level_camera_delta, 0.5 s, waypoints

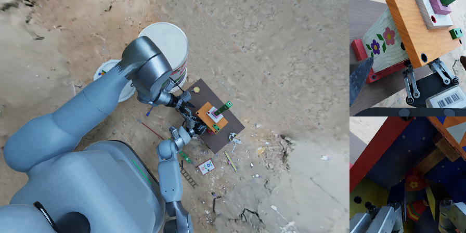R 196 991 128, 81 19 55, 50 -72 -49, 24. L 121 932 151, 82 50 -28, 17 -68 -72, 101. Camera 1205, 0 99 14, 100 0 0

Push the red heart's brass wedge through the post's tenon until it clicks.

R502500502500500500476 L500500500500500500501
